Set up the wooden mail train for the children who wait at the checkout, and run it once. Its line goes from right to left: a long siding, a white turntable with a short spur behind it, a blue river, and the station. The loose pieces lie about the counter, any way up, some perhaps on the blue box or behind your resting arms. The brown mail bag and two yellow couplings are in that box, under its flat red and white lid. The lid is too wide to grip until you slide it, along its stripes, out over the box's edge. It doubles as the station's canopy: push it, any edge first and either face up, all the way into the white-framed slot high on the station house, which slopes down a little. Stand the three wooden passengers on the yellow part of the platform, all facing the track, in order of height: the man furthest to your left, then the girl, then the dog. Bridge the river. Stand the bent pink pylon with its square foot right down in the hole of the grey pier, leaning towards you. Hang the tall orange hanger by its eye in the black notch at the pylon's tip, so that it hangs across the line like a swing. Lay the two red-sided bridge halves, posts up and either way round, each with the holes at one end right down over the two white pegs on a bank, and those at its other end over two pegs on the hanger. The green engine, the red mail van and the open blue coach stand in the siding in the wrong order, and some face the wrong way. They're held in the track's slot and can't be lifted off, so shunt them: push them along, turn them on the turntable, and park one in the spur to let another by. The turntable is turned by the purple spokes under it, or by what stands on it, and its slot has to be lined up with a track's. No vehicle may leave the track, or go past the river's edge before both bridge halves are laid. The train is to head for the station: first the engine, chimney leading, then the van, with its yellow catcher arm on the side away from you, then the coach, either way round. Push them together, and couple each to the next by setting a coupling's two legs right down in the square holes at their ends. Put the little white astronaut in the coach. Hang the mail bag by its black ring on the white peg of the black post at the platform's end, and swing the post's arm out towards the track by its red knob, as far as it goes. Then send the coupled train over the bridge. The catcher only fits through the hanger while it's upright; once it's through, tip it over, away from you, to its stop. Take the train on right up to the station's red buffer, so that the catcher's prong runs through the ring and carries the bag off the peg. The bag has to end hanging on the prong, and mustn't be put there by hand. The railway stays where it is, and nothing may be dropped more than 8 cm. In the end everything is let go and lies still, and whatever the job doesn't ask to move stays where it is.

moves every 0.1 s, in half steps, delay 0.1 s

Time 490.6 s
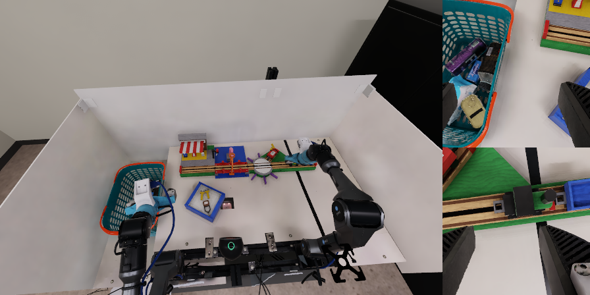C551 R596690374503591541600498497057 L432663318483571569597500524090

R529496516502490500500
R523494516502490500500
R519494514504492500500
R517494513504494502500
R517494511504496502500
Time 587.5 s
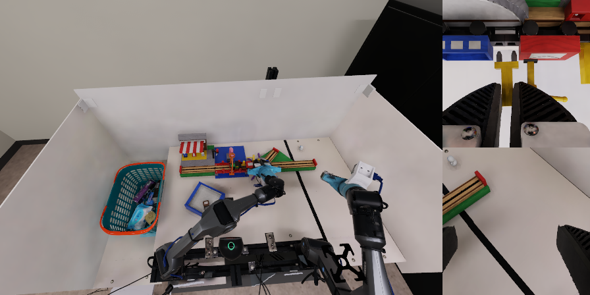C551 R618656326542571557581499442089 L547693377490551585400497491009

L502504504
L502504504
L502502502
L502504502
hold
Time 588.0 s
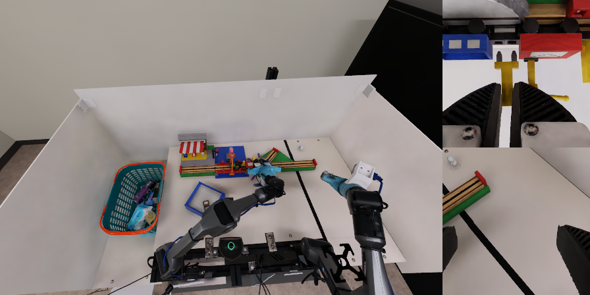C551 R618656326542571557581499442089 L547693378490550586400496491009

hold
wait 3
L500500498500502498493
L502502496500504498493
hold
hold
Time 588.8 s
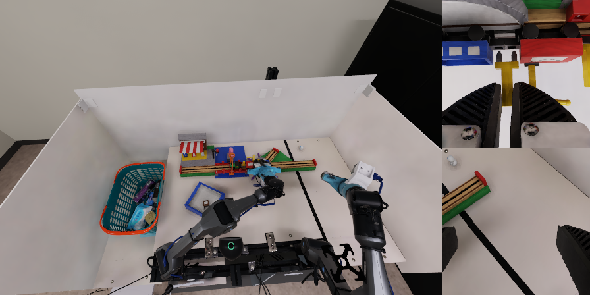C551 R618656326542571557581499442089 L548694377491550586400494493009

L498498498
L498502498
L498506500
L498510500
L498512500
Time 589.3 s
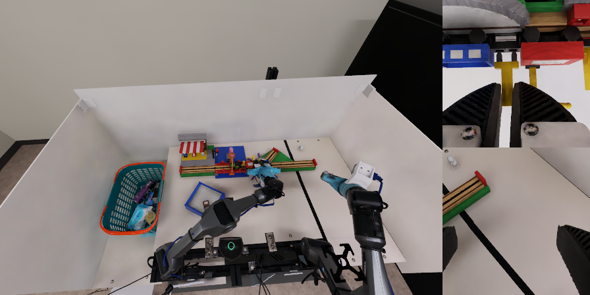C551 R618656326542571557581499442089 L548695377492550586400495493009

L498514500
L498516500
L498518500
L498516498
L496514500
